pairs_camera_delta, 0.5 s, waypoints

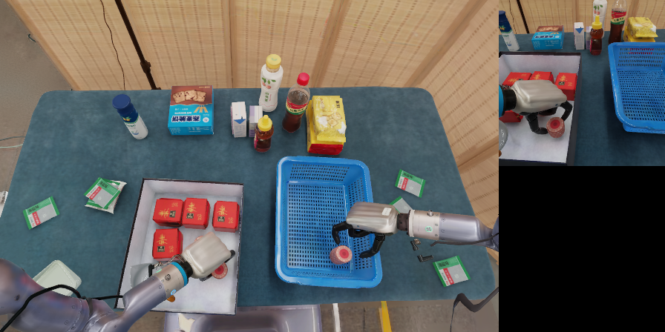R 247 200 704, -38 89 26, -84 -45 30, 52, tips -20 86 121, -36 130 136, -34 80 85, -48 80 71, -62 79 58. L -84 267 757, 12 59 80, 76 -57 31, 39, tips -7 89 121, 8 124 142, 19 78 94, 34 77 79, 51 79 68. Camera 831, 2 -42 -91

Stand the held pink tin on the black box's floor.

R: position x=+0 y=+5 z=+7 rotation rx=-0.1 ry=+0.0 rz=-0.2 grip=+6 thumb thumb_x=+0 thumb_y=+1 thumb_z=-1 index index_x=+0 index_y=+0 index_z=+0 | L: position x=+1 y=+4 z=+6 rotation rx=-0.1 ry=+0.1 rz=+0.0 grip=-39 thumb thumb_x=+0 thumb_y=+0 thumb_z=+0 index index_x=+0 index_y=+0 index_z=+0 middle middle_x=+0 middle_y=+0 middle_z=+0
